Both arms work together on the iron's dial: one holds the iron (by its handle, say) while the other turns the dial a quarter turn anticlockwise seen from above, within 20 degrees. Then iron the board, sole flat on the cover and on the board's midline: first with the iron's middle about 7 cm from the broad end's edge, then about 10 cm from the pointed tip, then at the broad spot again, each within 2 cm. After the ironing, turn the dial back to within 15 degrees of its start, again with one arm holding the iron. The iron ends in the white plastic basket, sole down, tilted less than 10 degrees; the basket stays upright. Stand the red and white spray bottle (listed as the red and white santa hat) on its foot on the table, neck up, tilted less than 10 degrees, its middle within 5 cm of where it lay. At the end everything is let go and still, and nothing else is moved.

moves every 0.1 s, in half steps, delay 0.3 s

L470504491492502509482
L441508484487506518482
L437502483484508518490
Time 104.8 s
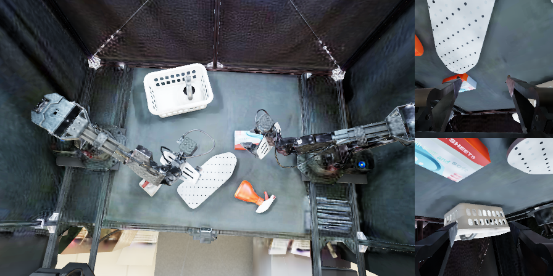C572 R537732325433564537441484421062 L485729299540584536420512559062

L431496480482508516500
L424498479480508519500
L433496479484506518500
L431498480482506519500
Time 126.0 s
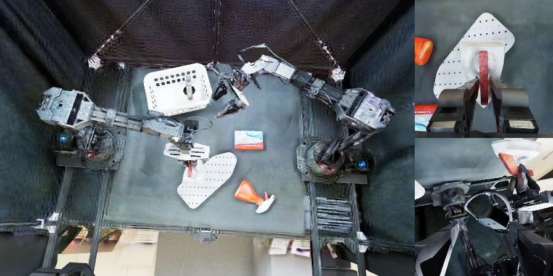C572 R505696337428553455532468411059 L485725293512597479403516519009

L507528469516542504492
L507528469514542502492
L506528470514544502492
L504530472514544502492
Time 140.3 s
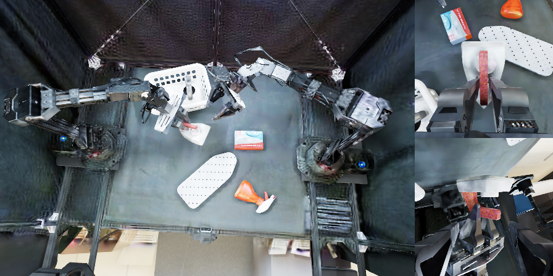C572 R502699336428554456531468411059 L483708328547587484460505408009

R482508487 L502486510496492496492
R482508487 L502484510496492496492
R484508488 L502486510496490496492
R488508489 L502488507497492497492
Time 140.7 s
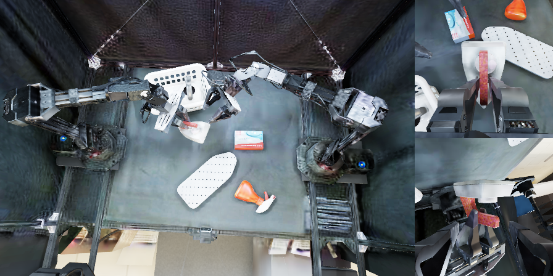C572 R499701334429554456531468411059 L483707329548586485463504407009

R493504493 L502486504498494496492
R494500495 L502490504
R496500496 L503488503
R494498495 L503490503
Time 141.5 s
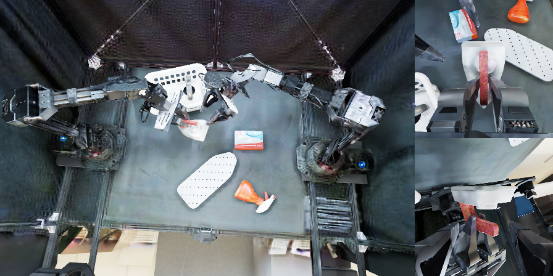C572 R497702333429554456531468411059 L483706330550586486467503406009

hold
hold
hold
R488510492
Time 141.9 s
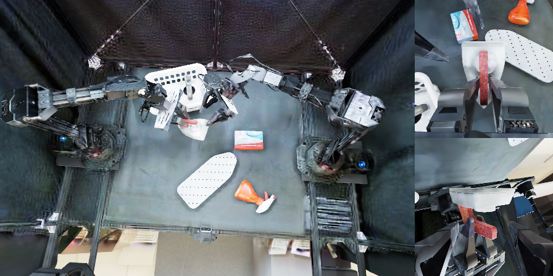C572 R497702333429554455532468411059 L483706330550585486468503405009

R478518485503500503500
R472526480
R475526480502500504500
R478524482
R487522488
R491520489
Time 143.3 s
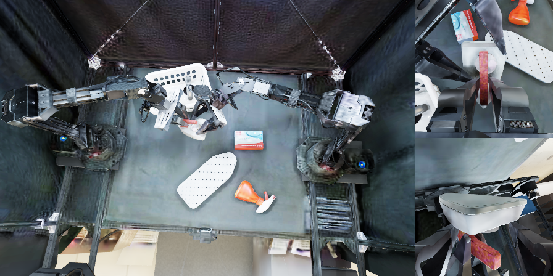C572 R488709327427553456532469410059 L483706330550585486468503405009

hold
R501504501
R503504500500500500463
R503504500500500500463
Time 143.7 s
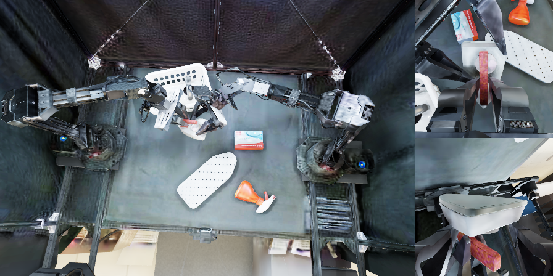C572 R488709327427553456532469410059 L483706330550585486468503405009

R501502501500502500476
R501500501500502500491
R501502501500500497491
R503502500499500499491
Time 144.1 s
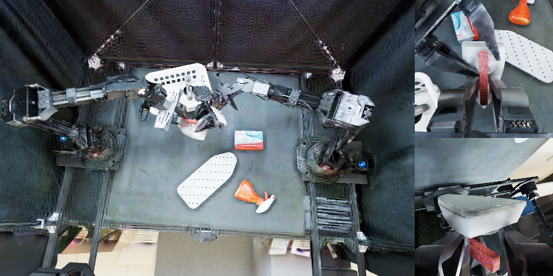C572 R488709327427553456532470410032 L483706331550585486468504405009

R501502501507514495490
R502500504514528494490
R500502503518536492490
R500502503520538494490
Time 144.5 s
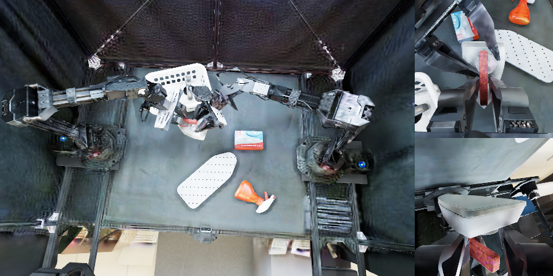C572 R488709327427554458530471409032 L483706331550585486468504405009

R500502506521538495490
R500502506521538495490
R500502506522538493490
R502502507522538493490
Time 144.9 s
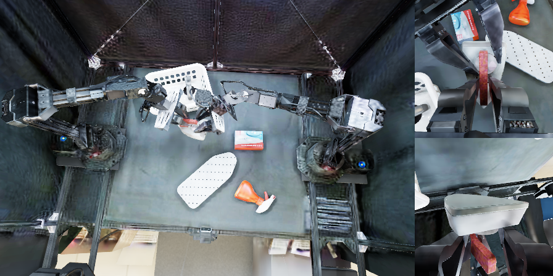C572 R488710327422560482507480402032 L483706330550585486468503405009

R502500507525536493490
R502498507525534493490
R500498508528532493490
R500498508527534492490
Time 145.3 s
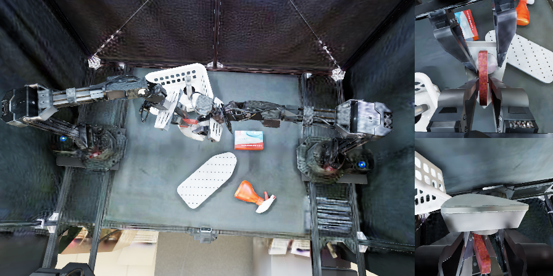C572 R488710327423564508481489402032 L484705330550585486468503405009

R499498510528534490490
R500498508528534490490
R500498508528536490490
R500498506526536489490
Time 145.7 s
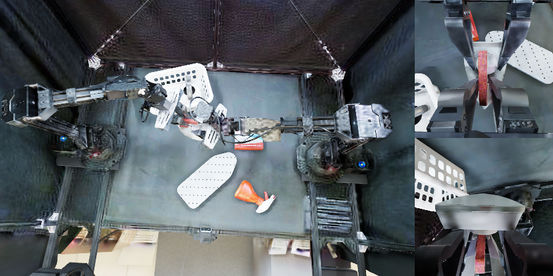C572 R488710328430564531460501409032 L484705330551585486468504405009

R500496506526536489490
R500496506525538490490
R500494506524538492490
R502494504524538492490
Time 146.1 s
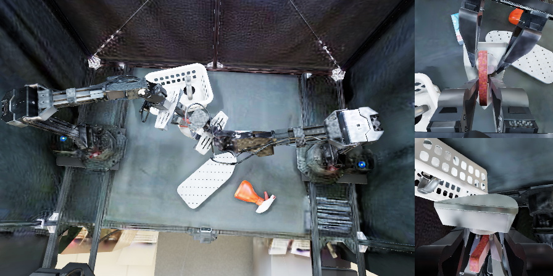C572 R488710328443562554441515421032 L484705330551585486468504405009

R503496506524538492490
R502496504524540492490
R504496504524540492490
R504496504524540492490
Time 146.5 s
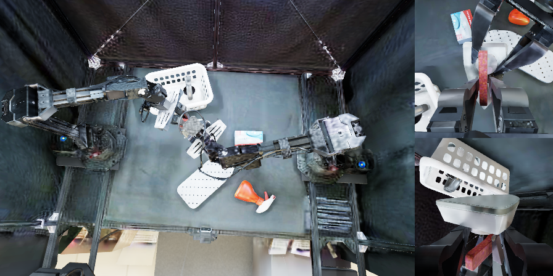C572 R488710329461557572426527439032 L483706330550585486468503405008

R503496503515526495490
R501496501507512498490
R501496501
hold
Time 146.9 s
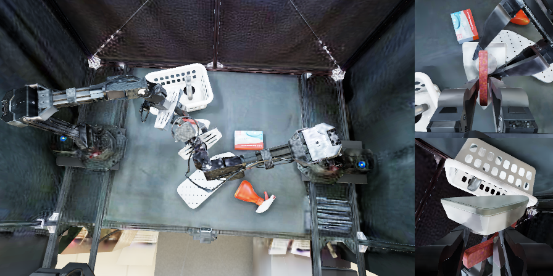C572 R488710330480549585416537459032 L483706330550585486468503405008

hold
hold
hold
R500494500
R500496500
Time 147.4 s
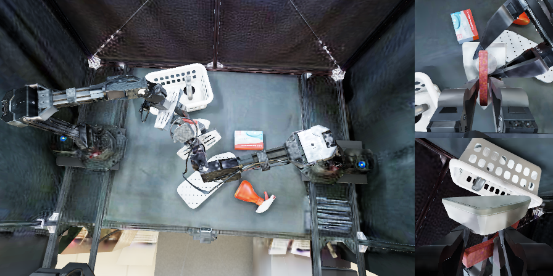C572 R488710330481548586416537461032 L483706330550585486468503405008

hold
hold
hold
hold
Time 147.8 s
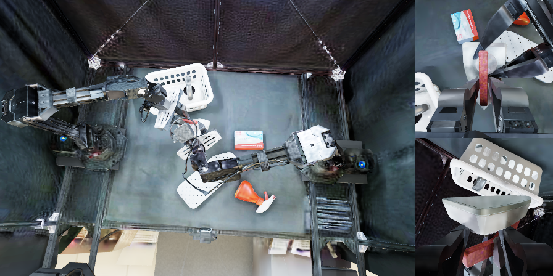C572 R488710330481548586416537461032 L484705330550585486468503405008

hold
hold
hold
R499498501500500500522
R499498501500500500522
R500498500500502500515
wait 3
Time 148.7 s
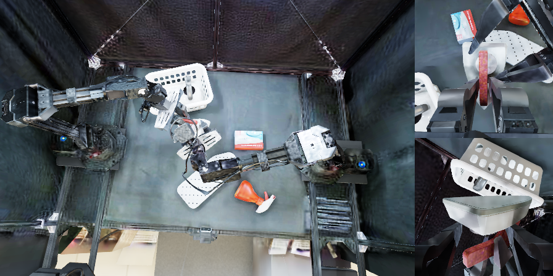C572 R489710330482548586416537462052 L484705330550585486468503405008

hold
R503484476500500500507
R508470453500498500507
R511460432
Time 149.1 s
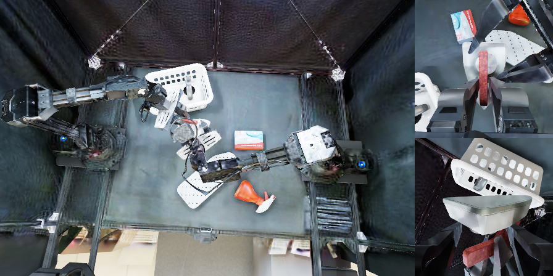C572 R488710330482548586415537462052 L484705330550585486468503405008

R512458424
R511470450 L487504520504514504492
R506486479 L473510541510528509492
L464512559512534514492
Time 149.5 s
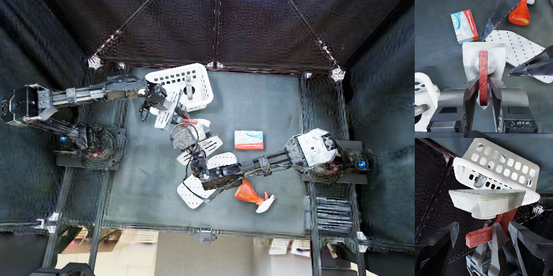C572 R490704321481547586416537461059 L484705330550585486468503405008

L464514565512532514492
L464514562512534514492
L464514562512534514492
L464514562513536515492
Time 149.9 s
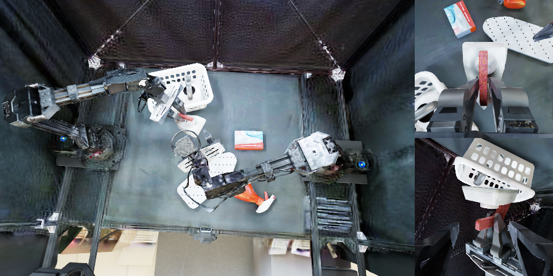C572 R491702318481547586416537461059 L478707338542589483449508414008

L462514562513536515492
L463514564515536514492
L460514564515534514492
L462514562515534514492
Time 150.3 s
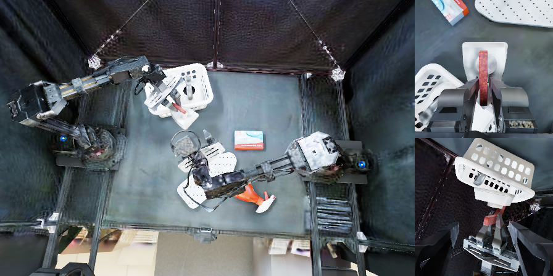C572 R491702318481548586416537461059 L472709348531594483430510429008

L460514564513536515492
L462514565513536515492
L460514567515536514492
L462514565515536514492
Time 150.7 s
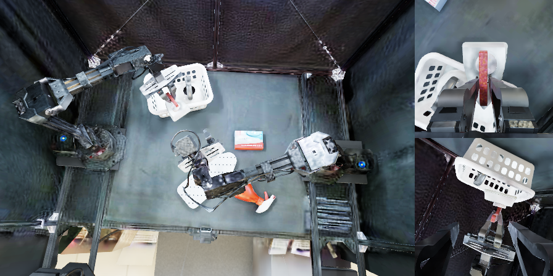C572 R491702318481548586416537461059 L466712358520597486415510448008

L460514564515536514492
L460514564512526511492
L460514561510520509492
L472520542506510505492
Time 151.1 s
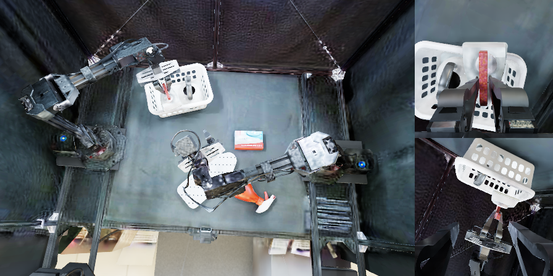C572 R491702318481548586416537461059 L459714368510599491405507471008

L484528523
L495544509
L494560500
L493576502
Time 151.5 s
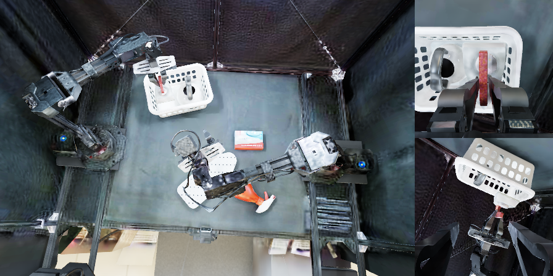C572 R491702318481548586416537461059 L455717376507600495402505479008

L492588500
L490576499
L490572499
L491570498
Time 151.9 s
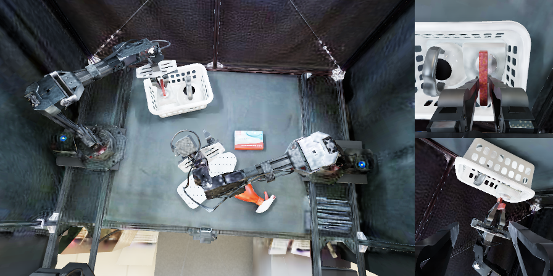C572 R491702318481548586416537461059 L455728376507600495402505479008

L491566498
L491556498
L490540496
L490534496
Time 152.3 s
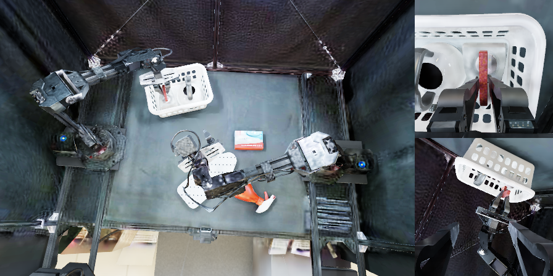C572 R491702318481548586416537461059 L455738376507600495402505478008

L489532498
L491530498
L490526496
L488526495
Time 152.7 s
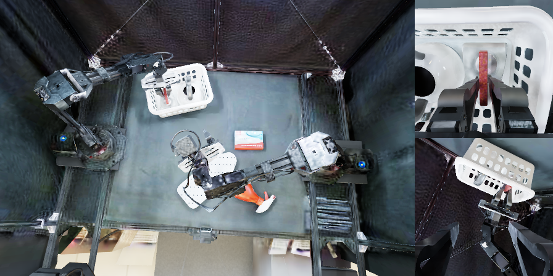C572 R491702318481548586416537461059 L455744376507600495402505479008

L490526496
L488526495
L490520496
L490514496
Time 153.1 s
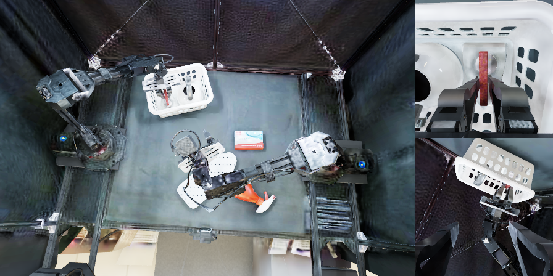C572 R491702318481548586416537461059 L455747376507600495402505479008

L490508496
L490508496
L490508496
L490508496
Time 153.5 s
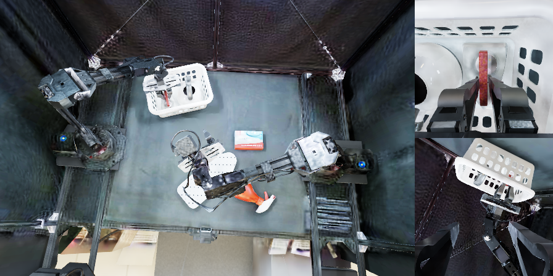C572 R491702318481548586416537461059 L455749376507600495402505479008

L491506498
L493506496
L494506497
L493504499
L494504497
L493504499
L493504499
L493504499
L493504499
L493504499
L493504499
L494504497
L493504499
L493504499500500503518
L493504499499500501518
L496502499499500501514
hold
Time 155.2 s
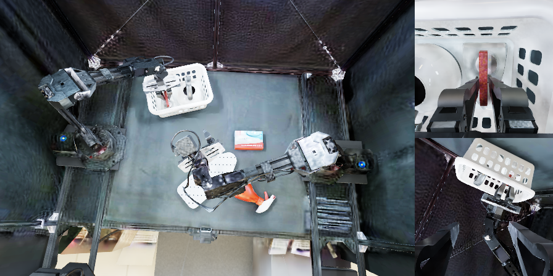C572 R491702318481548586416537461059 L455749376506600495402505479011

hold
hold
hold
R521516484496498499500 L503484503
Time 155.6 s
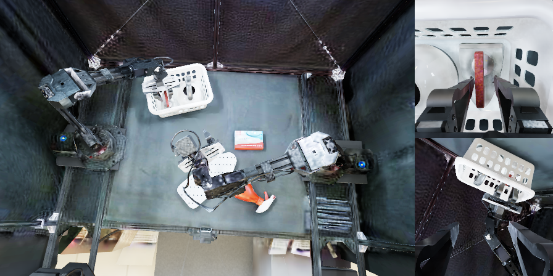C572 R491702318481548586416537461059 L454750376505600494402504479025

R540528466489492500500 L501472501
R551532457487490502500 L504462504
R556530445485486502500 L507444507
R559536442486486501500 L507432507
R557534444486486501500 L507428507
R559538445486486501500 L506424508
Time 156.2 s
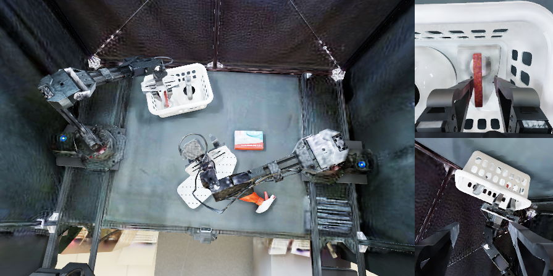C572 R498708313478553582417535456059 L453747375503600492402502480025

R560540447484486499500 L506418508
R559542448484486499500 L505416507
R560542447484486499500 L503416506504498496537
R561544445486486501500 L504414504504498496537
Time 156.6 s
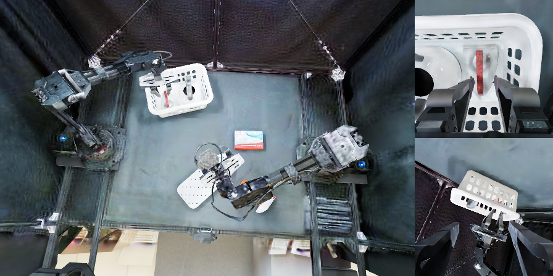C572 R507714304472560575421530447059 L454736375503600492402502480025

R560542447487486499500 L506416505504498496524
R560542447487486499500 L503440506506498497505
R562544448486486498500 L504464504
R560546449486488498500 L504478504
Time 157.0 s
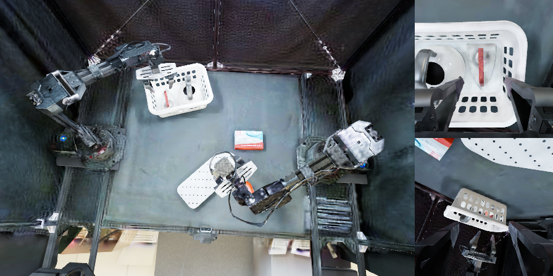C572 R517721295466566567425524438059 L454724375503600492402502480061

R560546447486488498500 L506482503
R563548446486486498500 L506484503
R563548449486486498500 L504484504
R562548451487486499500 L504486501
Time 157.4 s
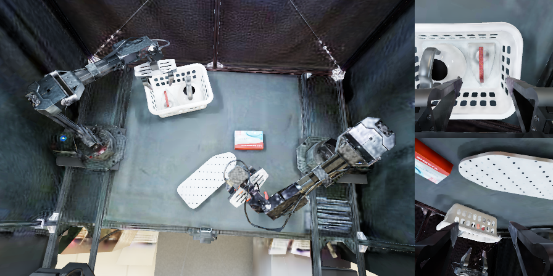C572 R526727287462572558429518432059 L454722375503600493402501479061

R563548449489486498500 L503490500
R562548451487486496500 L503496500
R562550451487486496500
R560550455489488498500
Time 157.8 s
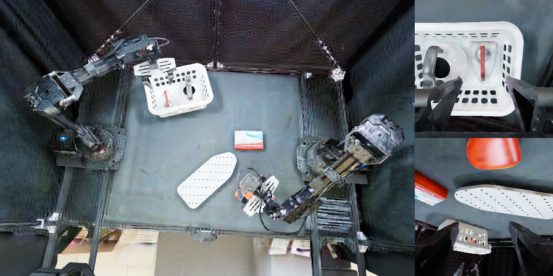C572 R536734278457576548434510425059 L454720376505600494402504479061

R556548459491488498500
R546538471493490496500
R533538482496492496500
R525540488497496497500
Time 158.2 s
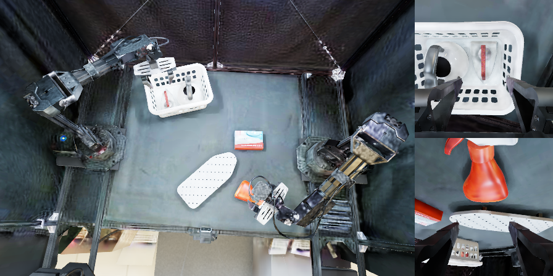C572 R545741270454580538440504420059 L454720376505600495402504479061

R522540491499496499500
R520538494500494497500
R518534495501494496500
R515530498503496497500
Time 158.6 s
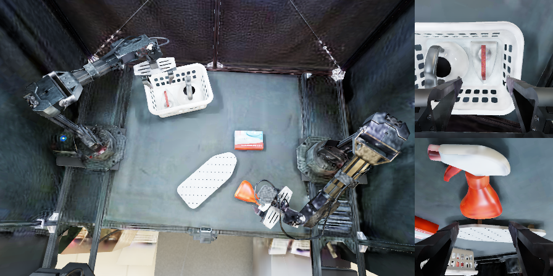C572 R548745266453582533442499419059 L454720376505600495402504479061

R517530499504496496500
R517530496503496497500
R517530499503496497500
R514524499504496496500
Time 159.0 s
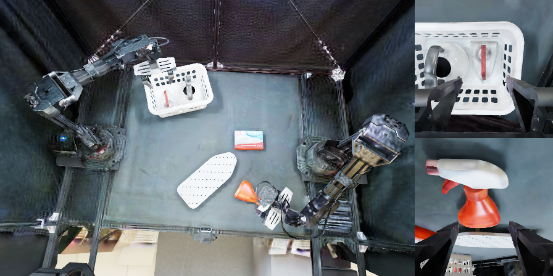C572 R550748265452582531443498418059 L454720376505600495402504479061

R511518502504496496500
R512516505504498496500
R512516505506498497500
R512514505506498497500
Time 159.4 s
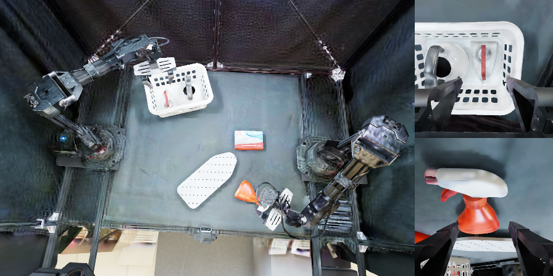C572 R550750264452583530444497417059 L454720376505600495402504479061

R512514505506498497500
R509510502
R506506503
R501504501
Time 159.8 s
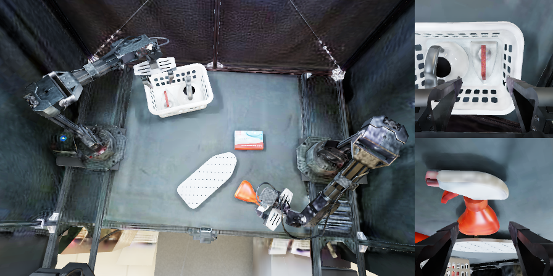C572 R551751265452583530445498417059 L454720376505600495402504479061

hold
hold
hold
hold
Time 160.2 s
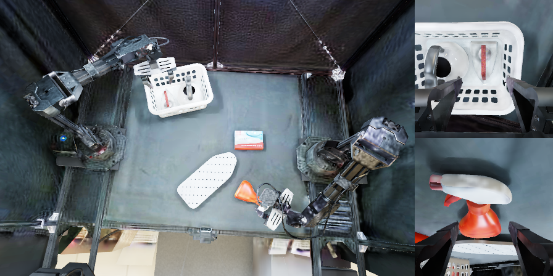C572 R552752265453582531445499417059 L454720376505600495402504479061

R492514506
R484528512
R477540517
R471544522500504500500
R473542521
R475536518
R485522513
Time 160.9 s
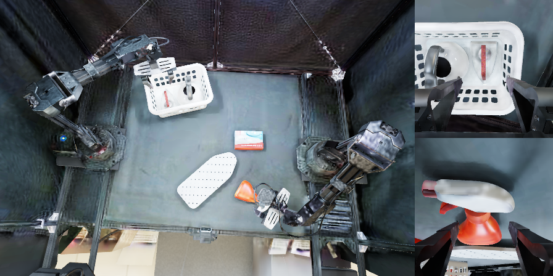C572 R549758266452582531445500416059 L454720376505600495402504479061

R493510507
R495502506
R497502506
R496500504
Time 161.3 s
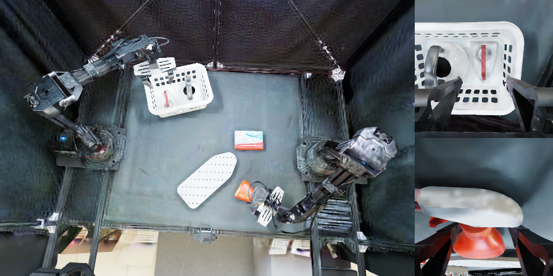C572 R547762268453582531445500416059 L454720376505600495402504479061

R496500504
R497500503499502499460
R499500501499502499460
R499500501500500500460
R497498500500500500460
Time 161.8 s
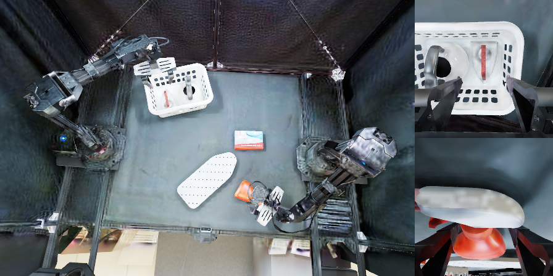C572 R546762269453582531444500417046 L454720376505600495402504479061

R499498499500500500460
R499500501500500500460
R500472500497502497490
R500446500494502497490
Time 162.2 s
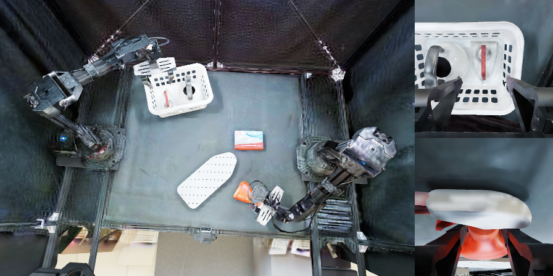C572 R546763269453583531444500417040 L454720376505600495402504479061

R498446496480512492490
R497464494468518490490
R497476494461520486490
R497480492460520485490
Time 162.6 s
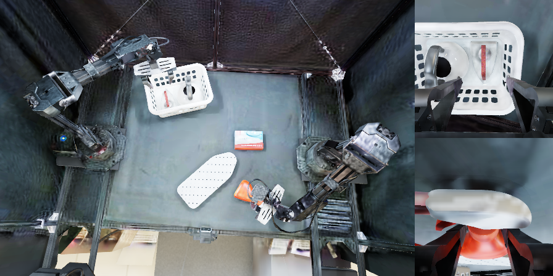C572 R547757269457585529443499418040 L454720376505600495402504479061

R497480489460522485490
R498480487458522483490
R497480486457522485490
R494478486457522485490
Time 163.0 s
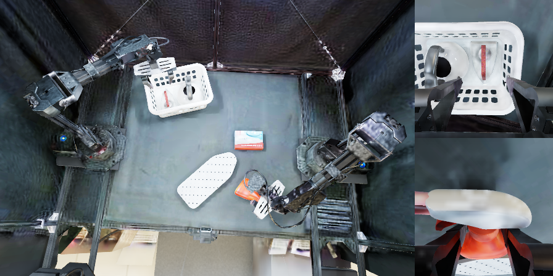C572 R547755270469594515432490427040 L454720376505600495402504479061

R494476486458522486490
R494476486458522486490
R494476486458522486490
R492476488458522486490
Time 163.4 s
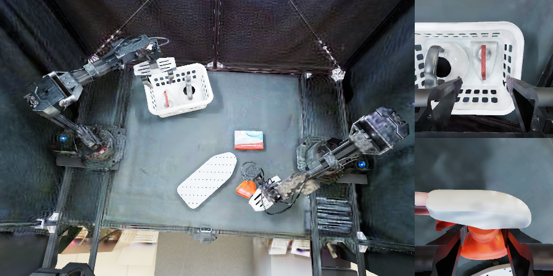C572 R548752270481598496422483440040 L454720376505600495402504479061

R492476488460522485490
R492476488460522485490
R494478489458522483490
R493478490458522483490
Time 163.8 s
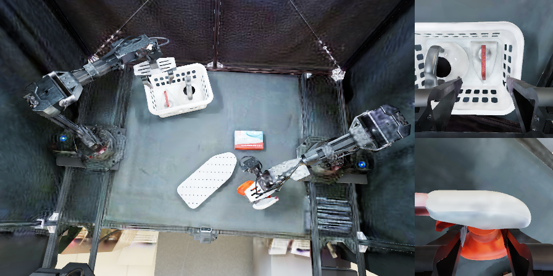C572 R547750269490596475413479455039 L454720376505600495402504479061

R495482490460522482490
R498484490460520482490
R501484493460520482490
R501484493460520482490
